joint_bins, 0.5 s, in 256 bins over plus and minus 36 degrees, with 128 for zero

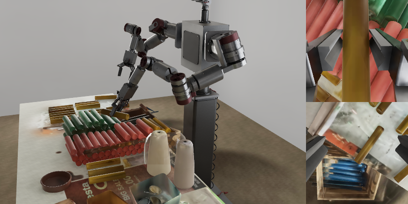R joints 113 -38 -69 -125 67 129 -4, 310 -473 256, 31 2 -95, 63 -76 19, 82. L joints 20 78 -17 -81 -48 71 -27, 516 83 231, 40 -32 -86, -80 -58 -16, 33. Camera 894 1739 911, -32 -88 -34, -94 34 0

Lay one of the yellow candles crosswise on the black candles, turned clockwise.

128 128 128 128 128 128 128 254 115 208 210 198 110 45 172 67
